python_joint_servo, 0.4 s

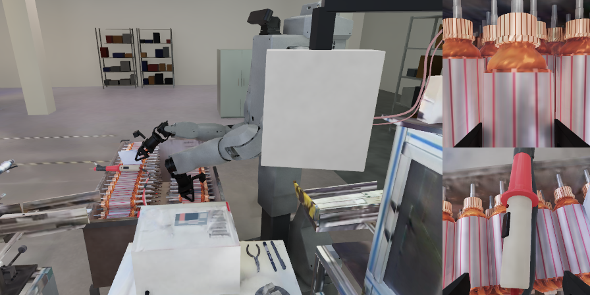R joints -10 -5 2 91 -29 -50 -33, 687 -284 164, 69 -22 -69, -32 -95 -2, 67. L joints 55 22 -94 -71 -27 -54 63, 472 -13 26, -38 -9 -92, 22 96 -19, 48. Camera 765 1237 747, -32 -88 -34, -94 34 0
right.servo_j([-0.176, -0.094, 0.027, 1.580, -0.502, -0.870, -0.568])
right.gripper.move(0.067)
left.servo_j([0.966, 0.380, -1.637, -1.232, -0.474, -0.938, 1.092])
left.gripper.move(0.048)

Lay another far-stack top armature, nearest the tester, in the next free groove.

right.gripper.move(0.068)
left.servo_j([0.915, 0.358, -1.631, -1.184, -0.537, -0.942, 1.020])
left.gripper.move(0.002)
